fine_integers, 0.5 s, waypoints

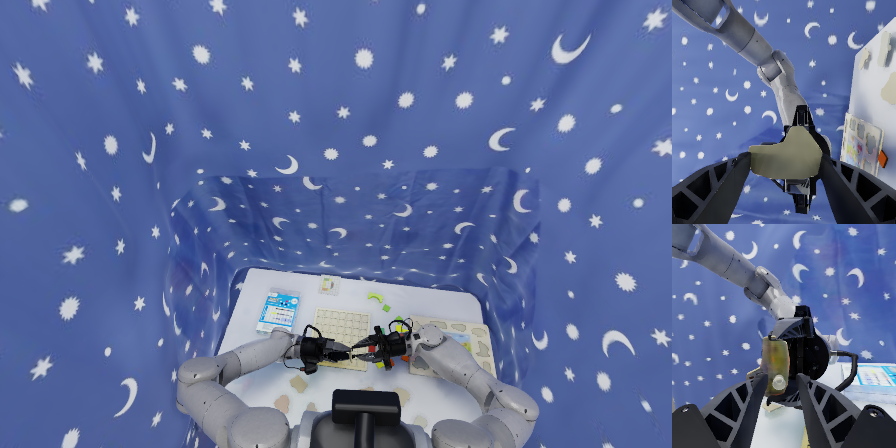R 299 -13 158, -23 97 5, 97 23 -9, 27. L 295 13 169, -13 -98 17, -6 -17 -98, 50. Camera -58 62 1242, 64 2 -77, 5 -100 2
29853,-1337,15841,-10518,-12102,-9902,2697,29538,1254,16932,-856,-19380,23005,4960

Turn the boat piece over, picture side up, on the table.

29681,-701,15954,-10447,-12116,-9868,1135,29539,1255,16928,-846,-19412,22987,4318
